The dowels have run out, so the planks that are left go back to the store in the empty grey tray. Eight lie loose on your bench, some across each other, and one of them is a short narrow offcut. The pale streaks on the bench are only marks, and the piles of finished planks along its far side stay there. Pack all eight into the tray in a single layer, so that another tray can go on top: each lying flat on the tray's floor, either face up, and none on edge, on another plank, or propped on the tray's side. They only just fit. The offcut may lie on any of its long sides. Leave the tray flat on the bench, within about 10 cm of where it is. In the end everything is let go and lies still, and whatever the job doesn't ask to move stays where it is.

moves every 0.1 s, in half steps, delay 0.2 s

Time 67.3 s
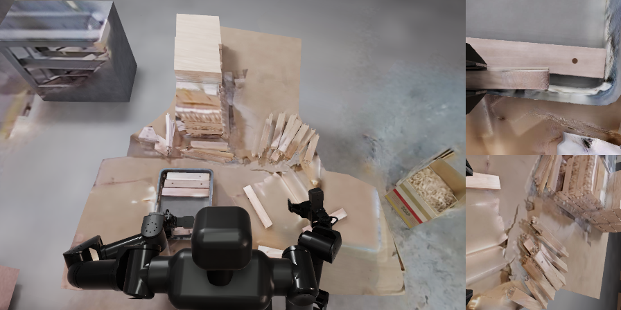C561 R577792363476556579596501529108e568787248 L435836331502600499505499400022e377759281

L516506537
L516506539500504500490
L517504546
L507502529
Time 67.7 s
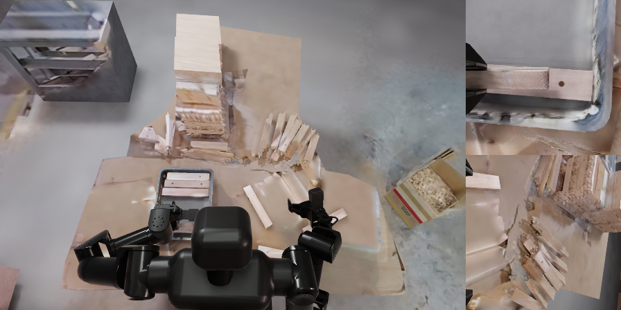C561 R577792363476556579596501529108e568787248 L439838340501600500502500400021e382765287

L506502521500502502490
L508502521
L510502523
L508500519
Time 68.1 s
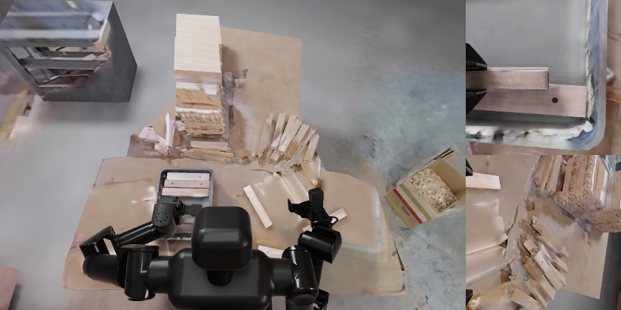C561 R577792363476556579596501529108e568787248 L441838345501600500500500400021e385767290

L506500515500502500490
L505500514
L503502512
L505502512
